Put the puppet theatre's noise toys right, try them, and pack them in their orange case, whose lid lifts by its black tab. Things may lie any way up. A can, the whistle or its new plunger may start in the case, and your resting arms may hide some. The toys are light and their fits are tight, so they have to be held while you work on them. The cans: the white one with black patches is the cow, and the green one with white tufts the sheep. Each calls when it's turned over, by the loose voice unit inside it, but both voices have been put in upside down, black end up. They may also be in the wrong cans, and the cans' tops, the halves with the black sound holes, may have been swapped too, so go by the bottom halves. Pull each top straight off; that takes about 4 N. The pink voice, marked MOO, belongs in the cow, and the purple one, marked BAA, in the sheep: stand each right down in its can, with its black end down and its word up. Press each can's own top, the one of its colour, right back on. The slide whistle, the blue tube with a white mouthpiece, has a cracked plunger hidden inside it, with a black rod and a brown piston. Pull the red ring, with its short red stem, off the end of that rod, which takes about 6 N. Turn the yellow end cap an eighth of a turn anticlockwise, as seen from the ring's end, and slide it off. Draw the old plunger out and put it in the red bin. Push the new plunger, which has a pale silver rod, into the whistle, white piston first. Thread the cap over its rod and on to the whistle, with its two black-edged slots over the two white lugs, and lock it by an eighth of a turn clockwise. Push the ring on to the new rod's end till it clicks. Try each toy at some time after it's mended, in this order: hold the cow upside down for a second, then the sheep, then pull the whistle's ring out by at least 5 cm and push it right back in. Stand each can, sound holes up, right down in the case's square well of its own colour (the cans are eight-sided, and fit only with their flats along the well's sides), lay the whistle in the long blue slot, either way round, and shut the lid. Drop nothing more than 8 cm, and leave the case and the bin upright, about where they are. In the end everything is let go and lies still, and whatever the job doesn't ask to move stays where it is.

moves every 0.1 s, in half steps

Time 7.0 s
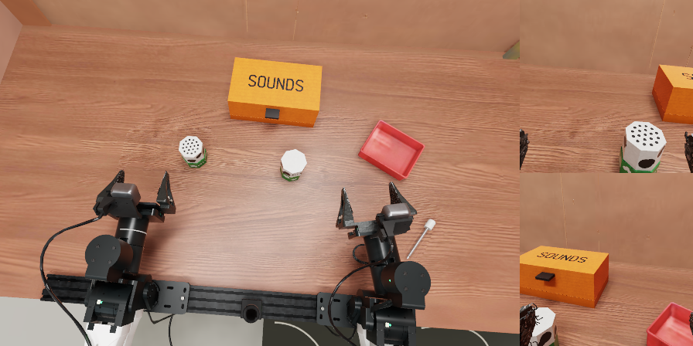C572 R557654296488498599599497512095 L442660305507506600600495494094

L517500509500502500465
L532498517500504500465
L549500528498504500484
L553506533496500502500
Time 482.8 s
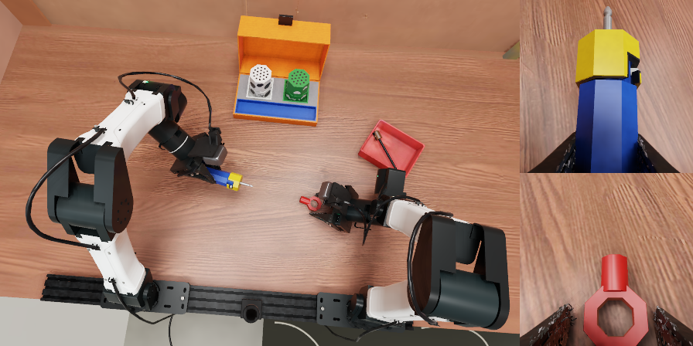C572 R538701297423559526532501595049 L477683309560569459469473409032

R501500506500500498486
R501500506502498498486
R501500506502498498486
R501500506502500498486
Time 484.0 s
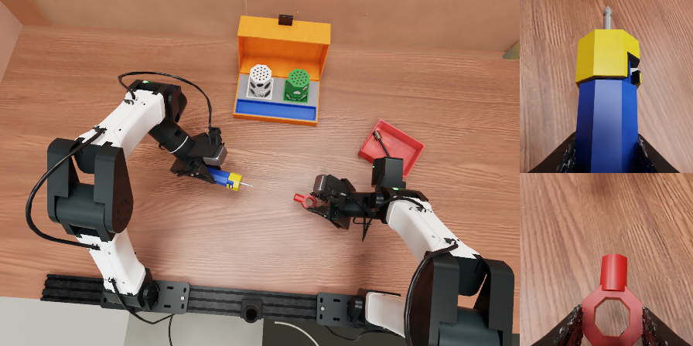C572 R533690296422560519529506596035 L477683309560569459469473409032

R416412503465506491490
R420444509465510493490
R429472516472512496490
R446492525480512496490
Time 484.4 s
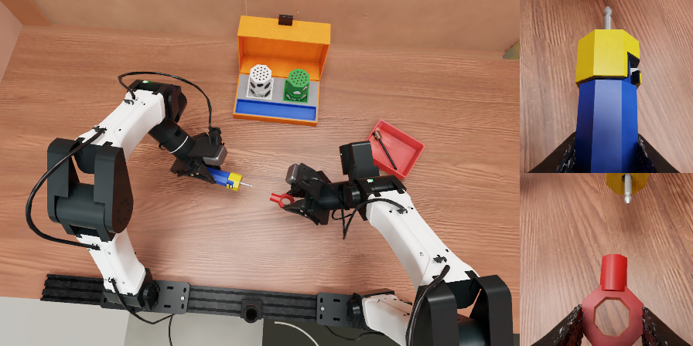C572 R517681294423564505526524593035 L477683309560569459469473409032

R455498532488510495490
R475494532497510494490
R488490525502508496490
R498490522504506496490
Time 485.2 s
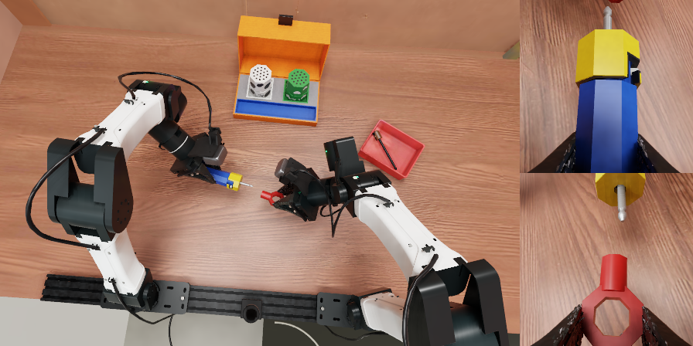C572 R512682296424565503530531590035 L477683309560569459469473409032

R498488520510500497490
R500488518510500497490
R500488518510500497490
R500488518510500497490
R500488518510500497490
R500488518510500497490
R497488516508500497490
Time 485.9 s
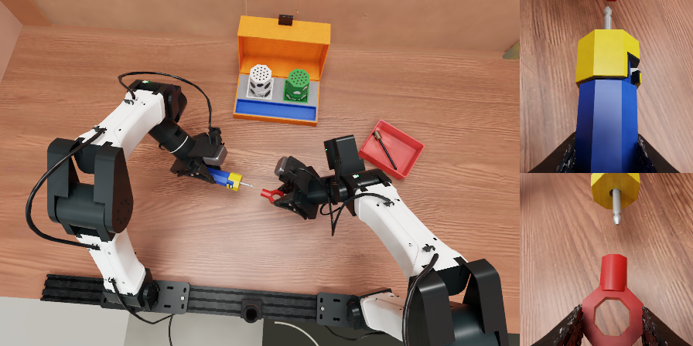C572 R513681297425566505531529591035 L477683309560569459469473409032

R499492512506500497490
R499494506
R500496504
R498496504
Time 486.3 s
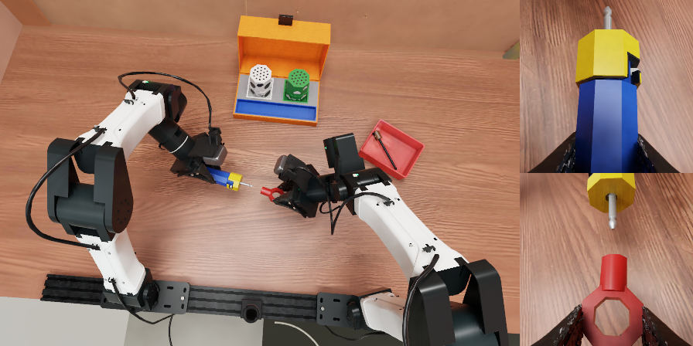C572 R512681298425566506531528591035 L477683309560569459469473409032

R498496504
R498496502
R498496502
R498496502
R500496502
R500496502
R500496502
R500496502
R488494505501498506490
R476490506501498510490
R470492507499498510490
R470496503495498508490
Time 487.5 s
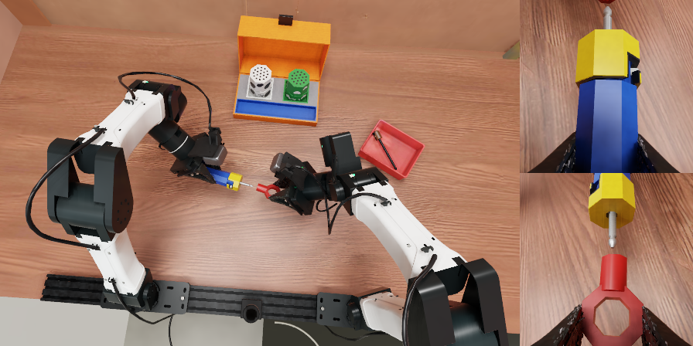C572 R510679299424564507529525592035 L477683309560569459469473409032

R480500500493500507490
R488500499493500507490
R496504500494502503490
R500506502496502498490
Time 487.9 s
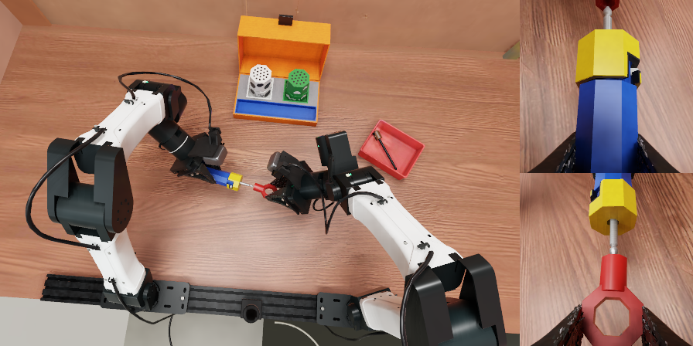C572 R508679300423564506529526592035 L477683309560569459469473409032

R500506502
R500506502
R500506500
R500506500
R500506498
R500506498
R500506498
R500506498
R500506498
R500506498
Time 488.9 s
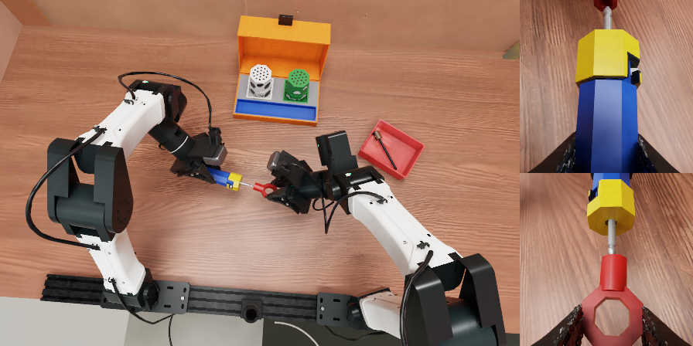C572 R508680300423564507530526592035 L477683309560569459469473409032

R500506500
hold
hold
hold
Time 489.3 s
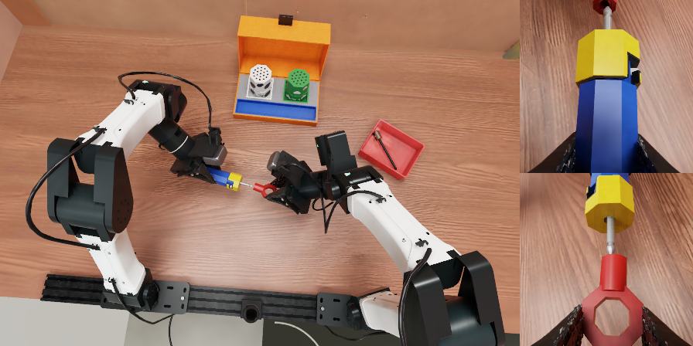C572 R508680300424564506530527591035 L477683309560569459469473409032

hold
R494498503
R486498503
R482498506
R481500508
R481500510
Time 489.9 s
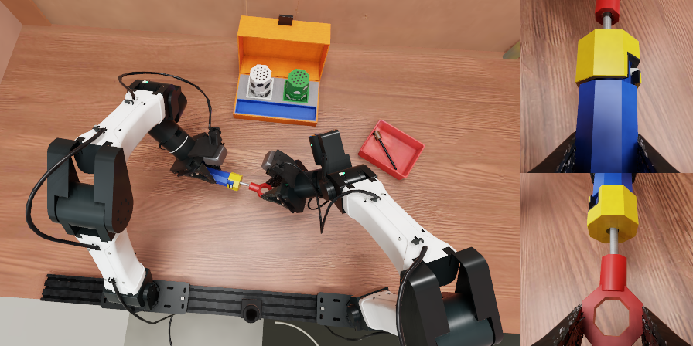C572 R505680300424564505530527592035 L477683309560569459469473409032

R481498510
R481498510 L506498499500500498490
R479496510 L512496497499500494490
R479492508502500504490 L516494497499500492490
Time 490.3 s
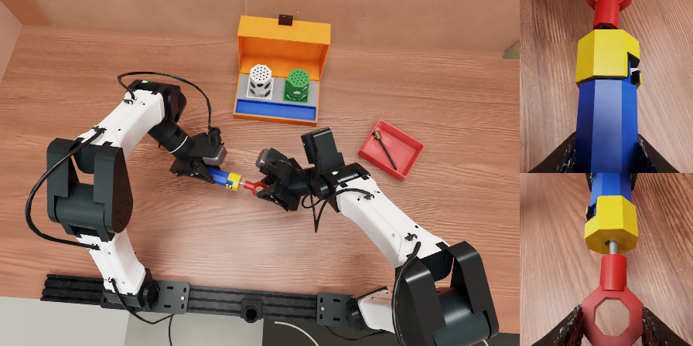C572 R503680301424565506530527591035 L476683309560569460469473409032

R480488506503498506490 L522492496497500490490
R480484506503496508490 L526490494497500488490
R476480506505494510490 L528488494497500488490
R472476504507492511490 L530486493497498486490
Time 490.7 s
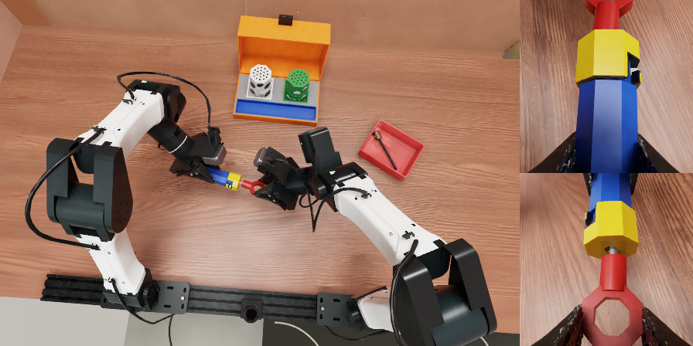C572 R501680302424565506530528591035 L476683309560569460469473409032

R468470503507492513490 L536484493496498482490
R464466503507490515490 L536482493496498482490
R466466501505490516490 L535484491497500484490
R468468501505490514490 L533486491497500486490
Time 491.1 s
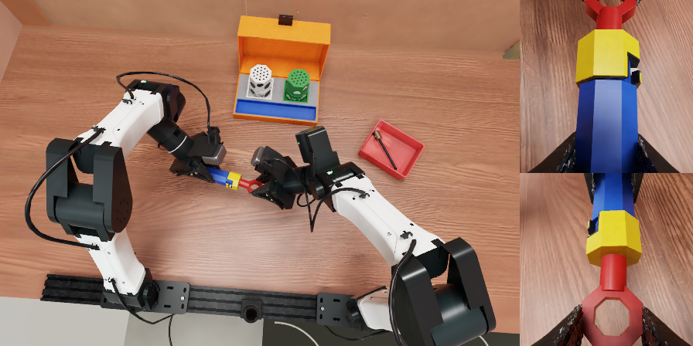C572 R500680302423564506530527592035 L476683309560569460470473409032

R470468501505490514490 L533484491497500484490
R472466500507490513490 L535484491497500484490
R472466500507490513490 L535484491497500484490
R472466500507490513490 L537484491497500484490
R472466500507490513490 L537484491497500484490
R482476502505494510490 L528488494497500488490
R492484501505496506490 L518492496499500492490
R500494500502498502490 L510496497500500496490
R508502501500502500490 L502500500500500500490
R508500501
R506500499 L504500500
R504500498 L506500497
R506500497 L506500497
R506500499 L506500497
R504500500 L506500497
R504500498 L506500497
R504500500 L504500498
R504500500
R506500499
R506500497
R504500498
R504500500
R513488493504498504490
R523476488507498507490
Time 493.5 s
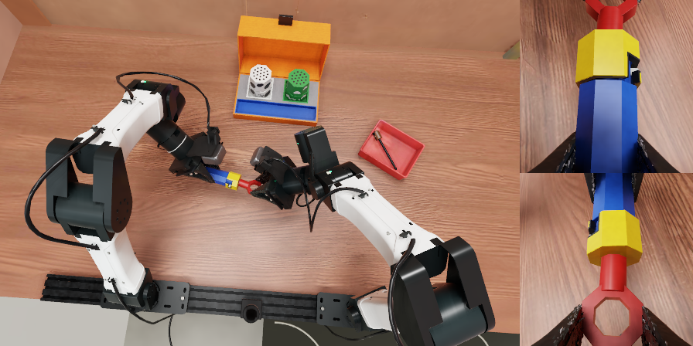C572 R500680302423564505530528591035 L476683309560569460470473408032

R535476483507498507490
R543480482507498505490
R544490480505496506490 L498504498
R544494480505496506490 L496504498
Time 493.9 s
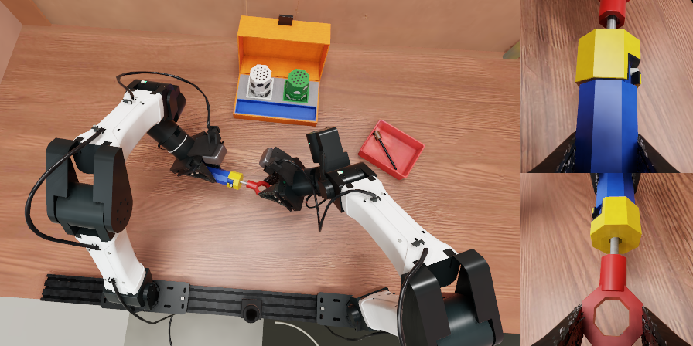C572 R504678301423564506530528591035 L477682310562568460470474408032

R544494478507496505490 L494504499
R544494478507498505490 L494504499
R542494478507498505490 L494504499
R540496478505498506490 L494504501
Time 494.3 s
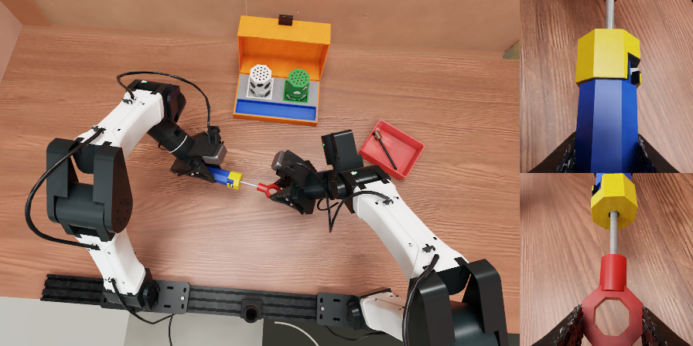C572 R511678299423564506530528591035 L477682309562568460470473408032

R528496481507496505490 L494504501
R517496484507496505490 L496504500
R513506487502498502490 L496504500
R515518489496500498490 L496504500
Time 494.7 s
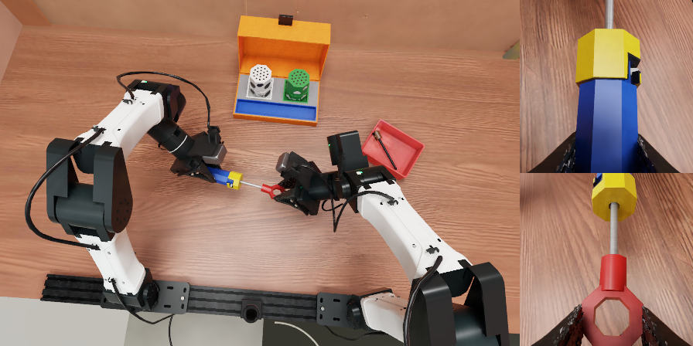C572 R513678299423564506529526592035 L477682309561568460470473408032

R515518489 L496504500
R515516489 L496504500
R515514491 L496504500
R515512491
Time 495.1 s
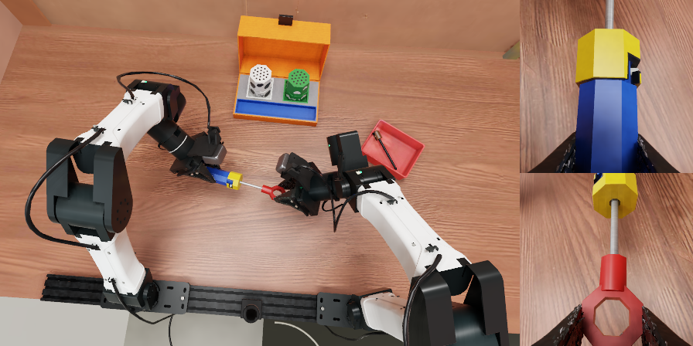C572 R513679298423564505529526592035 L477682309561569460470473409032

R515512491
R513512491
R513512491
R513512491
R513512491
R513512491
R511512491
R507508491
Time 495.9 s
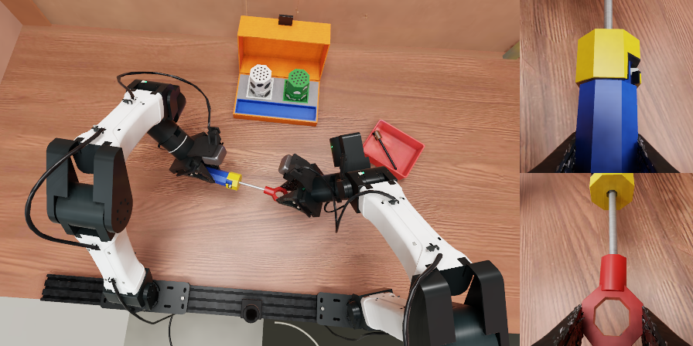C572 R514680298424565506530527592035 L476683309560569460470473409032

R503504494
R501502494
R502502496
R502502496
R502502496
R501502494
R501502494
R500502496
R500500496
R500500496
R500500496
R500500496
R480498500500500502490
R458498504500498504490
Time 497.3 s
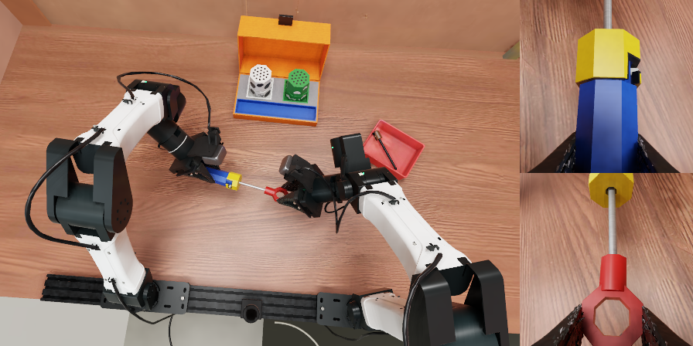C572 R514680298424564506530526592035 L476683309560570460470473409032

R446496507
R442498507
R445498511
R445496515
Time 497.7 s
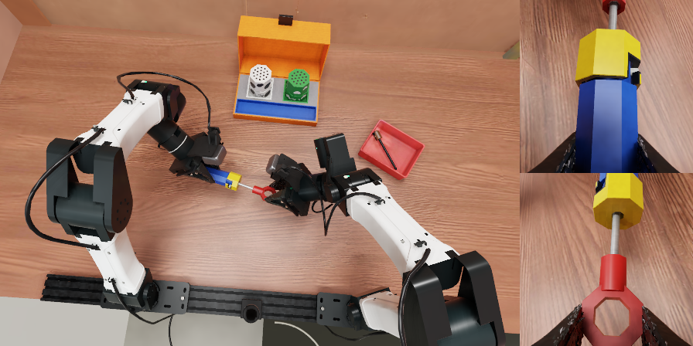C572 R507681299423564505528527592035 L476683309559570460470473409032

R443492519
R442486521 L502498500
R448486521 L504496500
R453486518 L506496499
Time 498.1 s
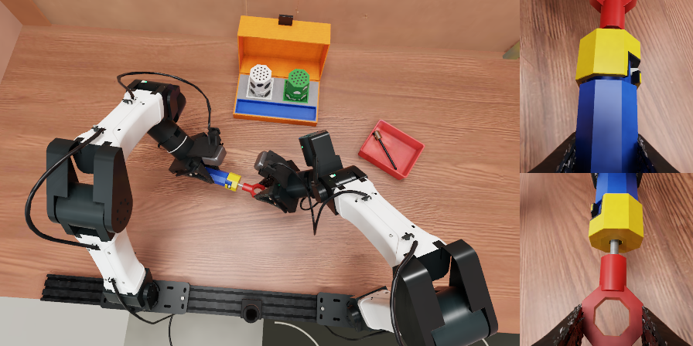C572 R501682301423564505529528591035 L476683309559570460469473409032

R463486513 L506496499
R471486511 L504496500
R485488511 L504496500
R493490513504500500490 L504496500
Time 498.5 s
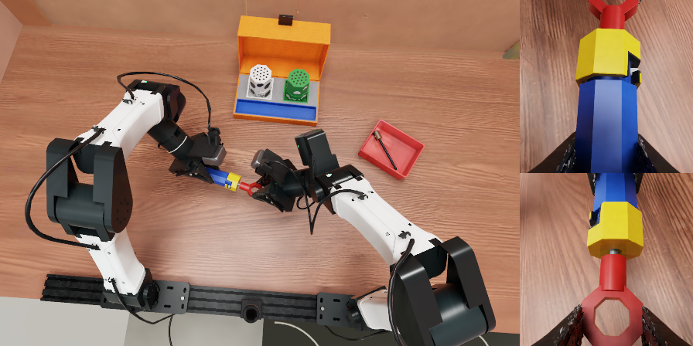C572 R500681301424564505530529591035 L476683309559570460469473409032

R491490513 L506496499
R489490513 L506496499
R489490511 L504496500
R489490511 L504496500
R489490511 L504496500
R489490511 L506496499
R489490511 L506496499
R491492511 L504496500
R493494509
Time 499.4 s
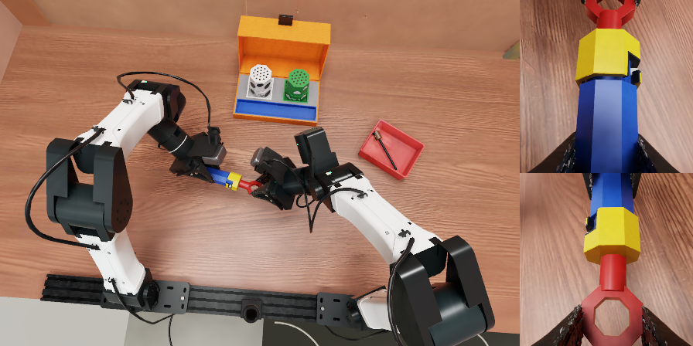C572 R500681302424564506530528591035 L476683309560569460470473409032

R494494505
R494494505
R494494505
R494494505
R494494505
R494496505
R494496503
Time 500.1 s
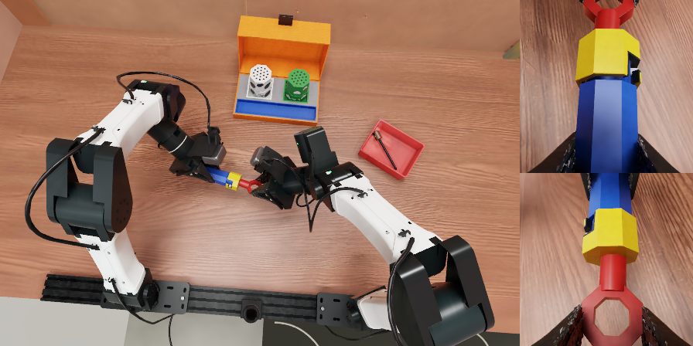C572 R500681302424565506531528591035 L476683310560569460470473408032

R494496501
R494496501
R494496501
R494496501
R494496501
R496496500
R496496500
R496496500
R496496500
R496496500
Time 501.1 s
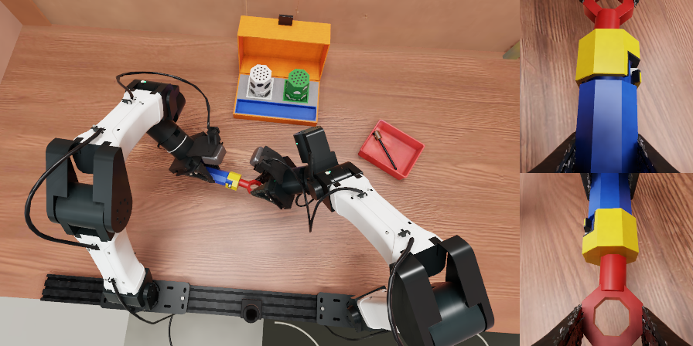C572 R500681303424565506531527591035 L476683310560569460470473408032

R496496500500500502530
R496496500500500502530
R500500500498500502517
R506506497 L492504499
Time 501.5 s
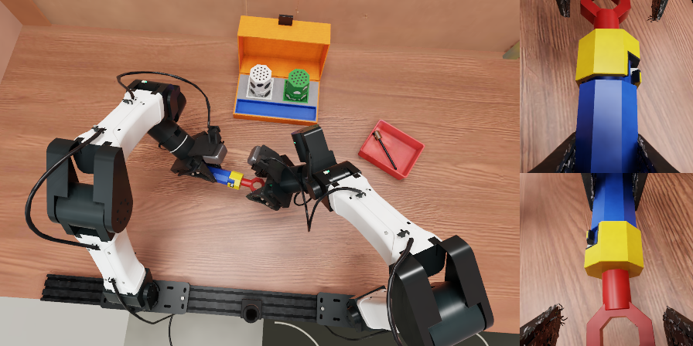C572 R498680303424564507530526592064 L477682310562568460470474408032

R506506497 L492506499
R506504495 L492506499
R524476496500502502500 L492506499
R540450494504502504500 L492506499
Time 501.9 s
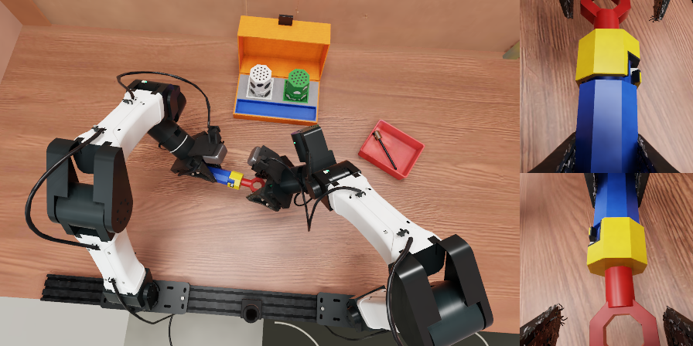C572 R499680302424565505530528591064 L477682310562568460470474408032

R568422498508504501500 L492506499
R587400508512508499500 L492506499
R596404520515530487500 L492506499
R599416527518550474500 L494504499
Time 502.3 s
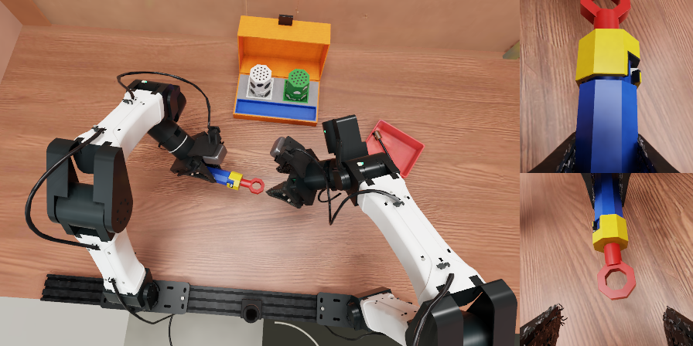C572 R511666302427567512538525589064 L477682310561569460470474408032

R603428529515568467500 L496502500
R613436534511584465500
R617446534509590469500 L520494520510500497490
R621450533510594473500 L542488540520500494490
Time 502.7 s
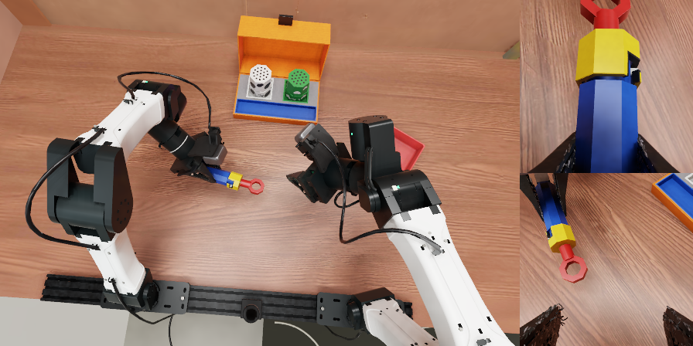C572 R524653307446574541568509572064 L477683310560570461469475408032

R607462527508584481500 L563480581536496493490
R594470522507572485500 L574470610545490490490
R570486514503550490500 L579466623547484486490
R551494508499534494500 L579466621543482484490
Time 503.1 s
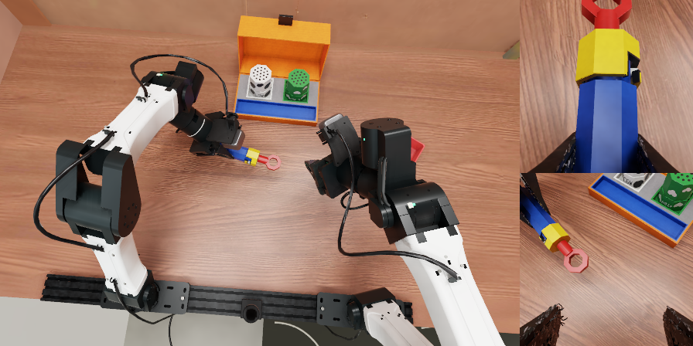C572 R533649310465574557586502551064 L489681328564575484471504404032

R539508505497522494500 L583468619540482480490
R530514503495514492500 L585474617538484477490
R526514504495512494500 L586486613534484473490
R526512502495510494500 L586494611532486471490
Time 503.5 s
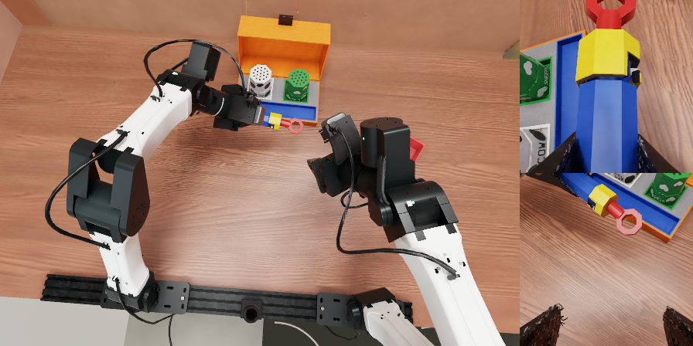C572 R534649310467575557587501548064 L500677346572569509479533408032

R526508500498510496500 L565510603522484476490
R524506500498510496500 L543522599514484481490
R524506500498510496500 L524540572501488490490
R524506500498510496500 L516550549492492495490
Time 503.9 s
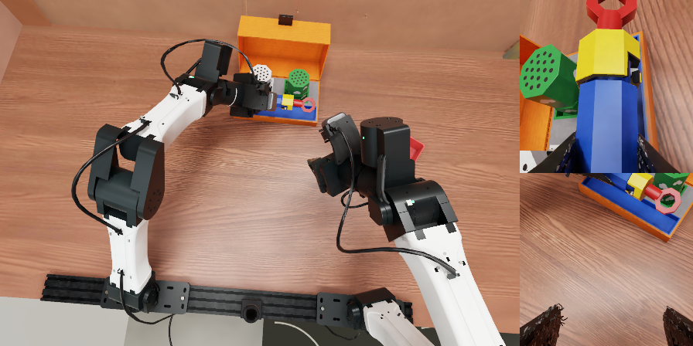C572 R534650311468576557588501548064 L509680361577560522489546412032

R524506500498510496500 L509532529494494499490
R524506500498510496500 L506512524
R524506500498510496500 L506494522
R518506498498508496500 L508492521506498495490
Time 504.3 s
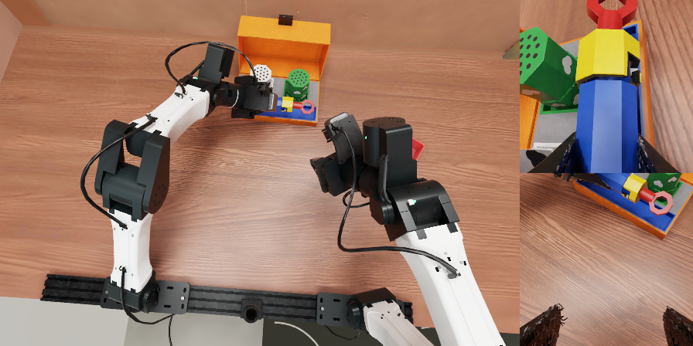C572 R536650311470576557589501546064 L509685362576561520490542410032

R512504499 L506492522506498497490
R506502497 L506494520
R506502497 L506494520
R504502498 L506494520
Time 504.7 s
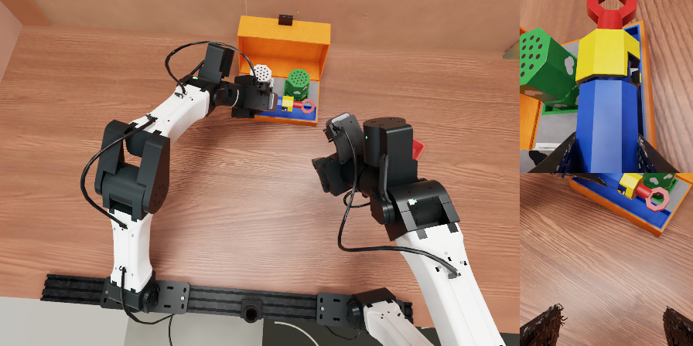C572 R537650311471577557589500545064 L509685362577561521491542410032

R504502498 L506494520
L506494520
L506494520
L505498514
L503504508
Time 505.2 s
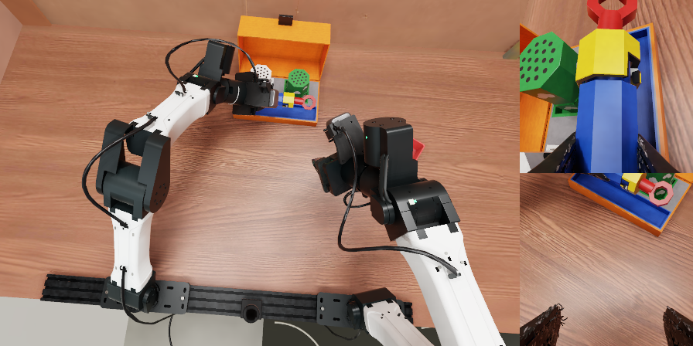C572 R537650311471577557589500545064 L510684364577560522491544411032

L500506504
L500504504
L502502504
hold
